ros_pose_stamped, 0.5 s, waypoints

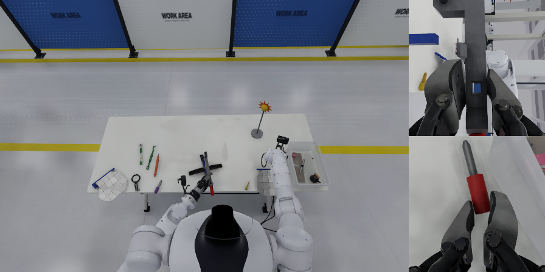R 606 -433 45, 48 -42 -77, -47 -87 17, 17. L 390 42 188, 82 -57 -7, 3 -7 100, 22. Camera -94 26 1335, 55 3 -84, 2 -100 -3
right_pose: {position: {x: 0.6062, y: -0.4330, z: 0.0449}, orientation: {x: 0.918, y: -0.203, z: 0.299, w: 0.161}}
right_gripper: {position: 0.0174}
left_pose: {position: {x: 0.3900, y: 0.0415, z: 0.1880}, orientation: {x: 0.654, y: 0.324, z: 0.328, w: 0.599}}
left_gripper: {position: 0.0216}

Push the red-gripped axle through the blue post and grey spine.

right_pose: {position: {x: 0.5859, y: -0.3240, z: 0.0852}, orientation: {x: 0.895, y: 0.040, z: 0.433, w: 0.102}}
right_gripper: {position: 0.0000}
left_pose: {position: {x: 0.3900, y: 0.0416, z: 0.1879}, orientation: {x: 0.654, y: 0.324, z: 0.328, w: 0.600}}
left_gripper: {position: 0.0000}
